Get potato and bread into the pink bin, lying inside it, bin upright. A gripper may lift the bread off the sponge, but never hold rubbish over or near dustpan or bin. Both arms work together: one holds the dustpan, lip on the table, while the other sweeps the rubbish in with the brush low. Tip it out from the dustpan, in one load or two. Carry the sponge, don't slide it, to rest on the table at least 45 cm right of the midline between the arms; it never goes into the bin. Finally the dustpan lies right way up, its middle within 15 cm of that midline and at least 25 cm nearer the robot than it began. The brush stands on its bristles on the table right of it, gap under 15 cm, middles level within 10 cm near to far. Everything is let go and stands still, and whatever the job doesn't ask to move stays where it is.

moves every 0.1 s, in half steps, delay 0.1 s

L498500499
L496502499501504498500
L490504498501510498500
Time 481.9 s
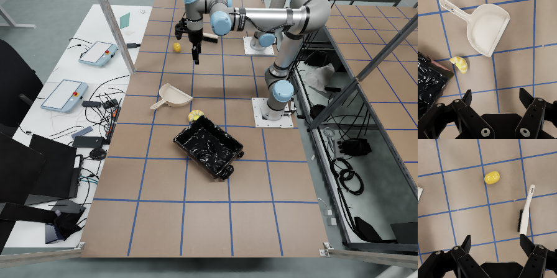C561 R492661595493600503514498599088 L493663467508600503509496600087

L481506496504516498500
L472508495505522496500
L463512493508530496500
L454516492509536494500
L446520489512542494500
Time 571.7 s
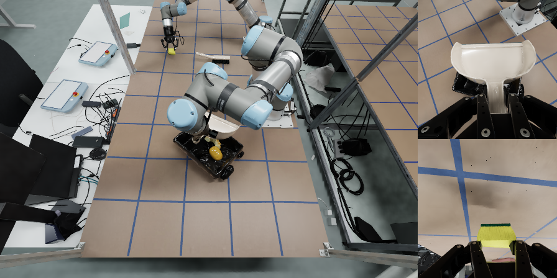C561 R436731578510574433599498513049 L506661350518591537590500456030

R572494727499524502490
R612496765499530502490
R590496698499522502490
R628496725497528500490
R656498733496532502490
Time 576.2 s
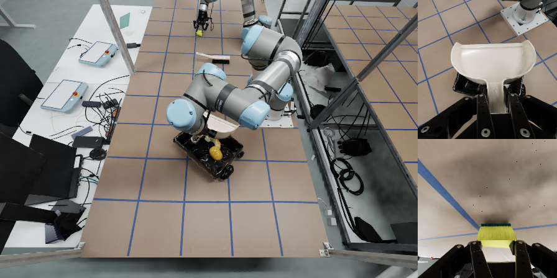C561 R486742658483571431597500475048 L504663351518591537590500457030

L398588658501484506490
L389606698501482506490
L412586666502486504490
L418596696504484505490
L427606728507482505490
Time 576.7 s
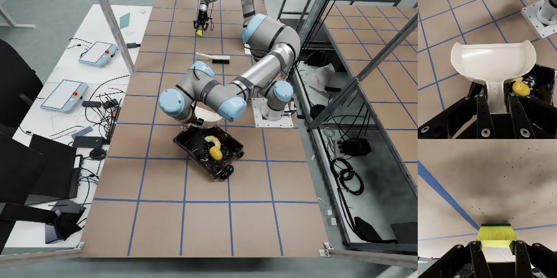C561 R486743658483571431597500475048 L490675374513591539593503463030

L445586689505486503490
L455600727508484503490
L470610761510482502490
L481588714509486501490
L500598750513484499490
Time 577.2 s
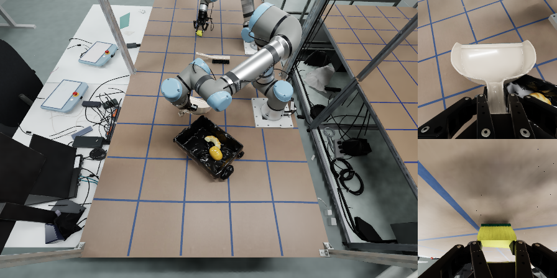C561 R486743658483571431597500475048 L481690406508590543596505472030

L526604775514484498490
L528582723511486498490
L554590749515486496490
L581590760516486494490
L570570706515490496490
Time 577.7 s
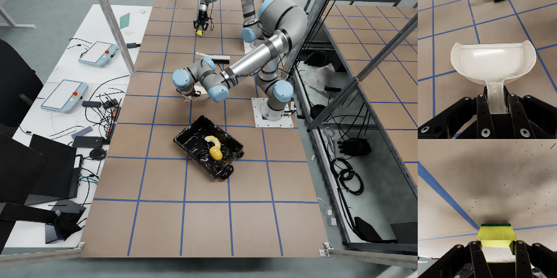C561 R486743658483571431597500475048 L484705443505587549598506480030

L594572721516490494490
L612570719517490493490
L594554672513492495490
L609552675515492493490
L617548663513492492490
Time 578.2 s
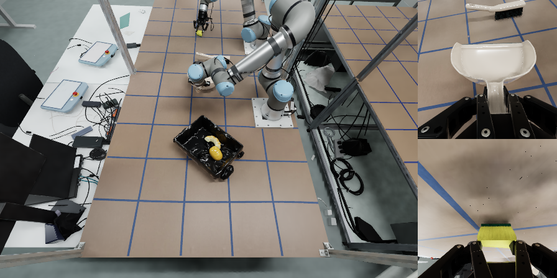C561 R486743658483571431597500475048 L497716475505583556599504485030

L621544654513492492490
L614538634513494492490
L589528602510496493490
L560518567508498496490
L536510540
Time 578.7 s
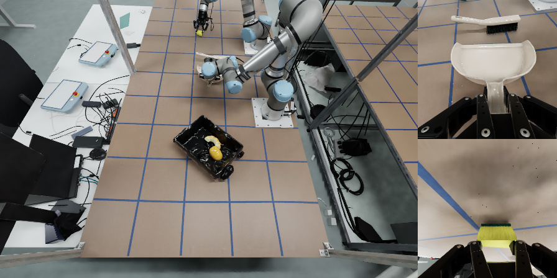C561 R486743658483571431597500475048 L514722496506579561599501489030

L518504520
L509500509
L504500505
hold
hold
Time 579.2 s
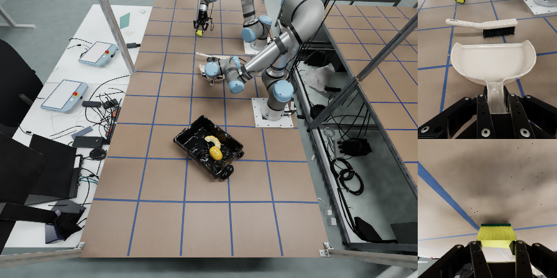C561 R486743658483571431597500475048 L517723500507578563599500489030

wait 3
L497516498
L497548498
L498566499
L501560498
L501546498
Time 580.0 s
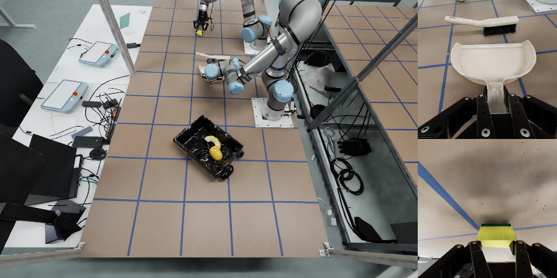C561 R486743658483571431597500475048 L517727500506578563599501489030

L501528498
L501516498
L501508498
L501504498
hold
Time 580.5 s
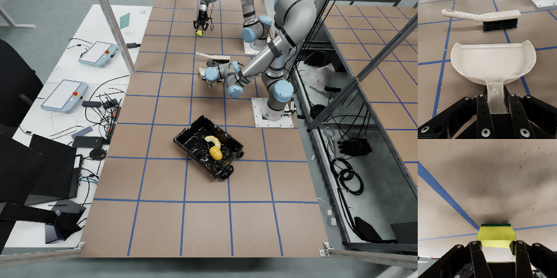C561 R486743658483571431597500475048 L517731500506578563599501489030

R500500500500500500540 L501502498501500498540
R500500500500500500540 L500500500501500498540
R502500501500500500540 L500498500501500498540
R500498503500500500540 L500496500500500500540
R503492510500500500533 L497488493500500500540
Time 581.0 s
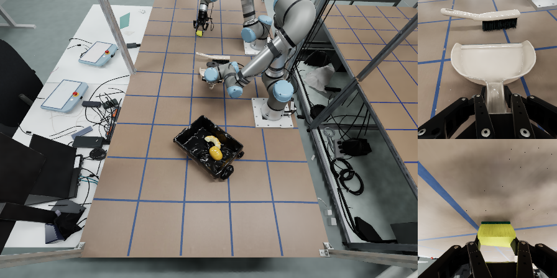C561 R486743658483571431597500475063 L517731500507577563599500489045

R504484515500500500517 L498480486500500500535
R505476523 L497472480500500500521
R508472530 L496466475499500502517
R507466532 L497462473499500502510
R507464532 L495460472
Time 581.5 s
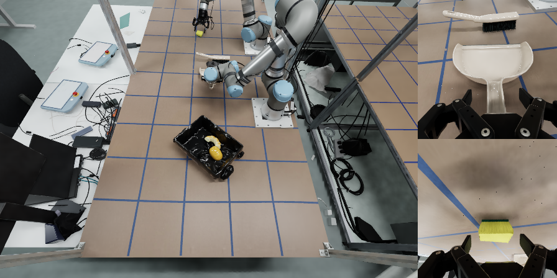C561 R487740660483570431597500475088 L517729498507577563599499489087

R506460526 L496456478
R505456521 L497454483
R505454513 L498452489
R503452510 L497450493
R501452506 L498448496
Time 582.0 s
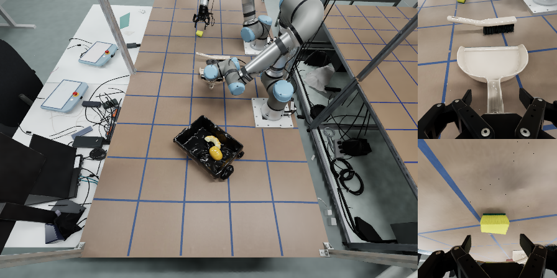C561 R487734664483570431597500475088 L516722495507577563599500489087

R500450503 L500448497
R500450503 L498448499
R500452503 L500450500
R500464503 L500462500
R500474503 L500474500
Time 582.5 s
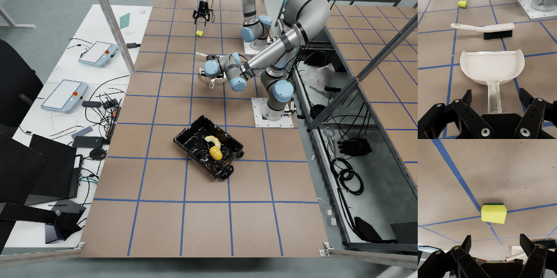C561 R487727664483570431597500475088 L516715494507577563599500489087

R500486503 L500484500
R500492503 L500490500
R502496501 L500494500
hold
hold
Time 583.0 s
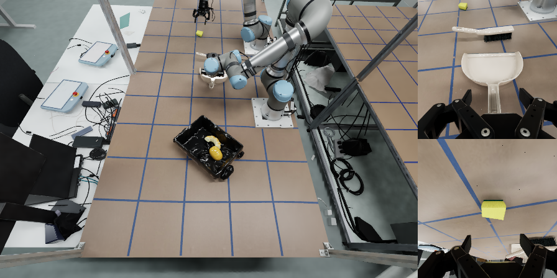C561 R488725664483570431597500475088 L516712494507577563599500489087

hold
hold
hold
hold
hold
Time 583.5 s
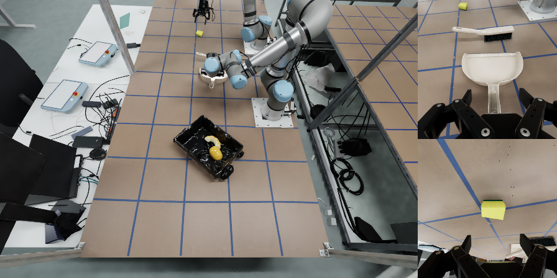C561 R488725664483571431597500475088 L516712494507578563599500489087

hold
hold
hold
hold
hold
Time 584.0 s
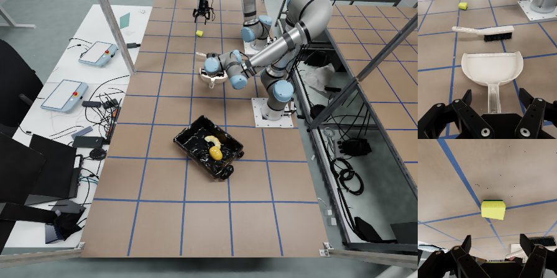C561 R488725664483571431597500475088 L516712494507578563599500489087

hold
hold
hold
hold
hold
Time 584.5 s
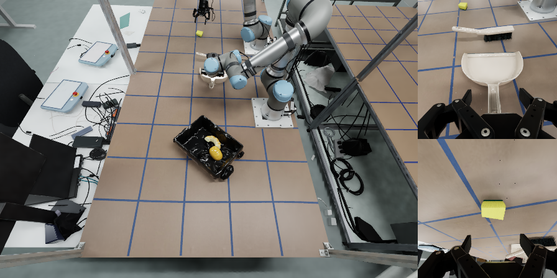C561 R488725664483571431597500475088 L516712494507578563599500489087

done
